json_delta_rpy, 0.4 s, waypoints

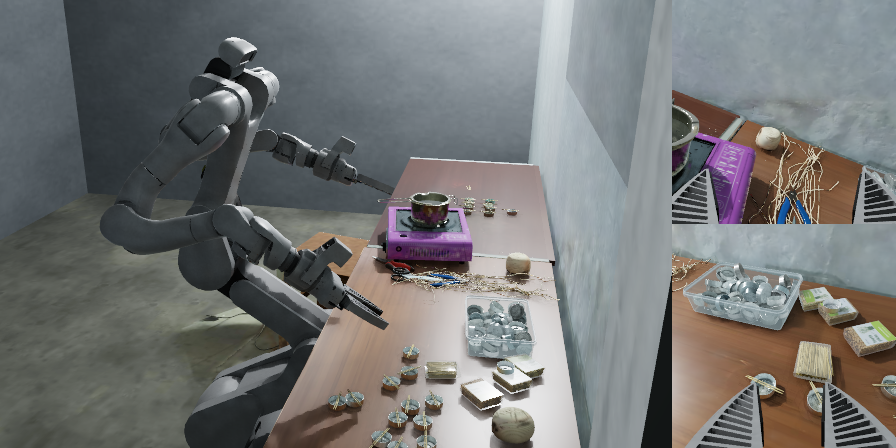R 273 -332 130, 75 26 -61, 34 -94 3, 52. L 221 257 245, 94 0 -34, 12 -94 32, 119. Base. Camera 458 -1728 866, -19 92 -34, 98 20 0

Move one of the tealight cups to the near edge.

{"right": {"position": {"x": 42.5, "y": -48.8, "z": -67.8}, "rotation": {"roll": -2.2, "pitch": 10.3, "yaw": 13.0}, "grip": 0.44}, "left": {"position": {"x": -0.1, "y": 0.0, "z": 0.0}}}
